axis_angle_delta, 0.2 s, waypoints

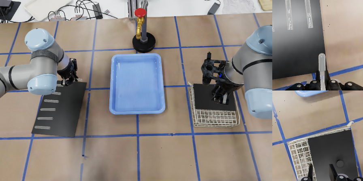R 423 -299 188, 0 0 -100, 97 -25 0, 30. L 569 285 88, 10 0 -100, 97 -21 10, 11. Camera 176 -17 806, 41 2 -91, -2 -100 -3

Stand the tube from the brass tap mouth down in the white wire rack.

right position: 5.7 3.7 4.9; rotation: 0.00 0.00 -1.00 23.9; gripper: 3.0
left position: 0.9 -6.6 5.5; rotation: 0.17 -0.74 -0.65 22.1; gripper: 0.0
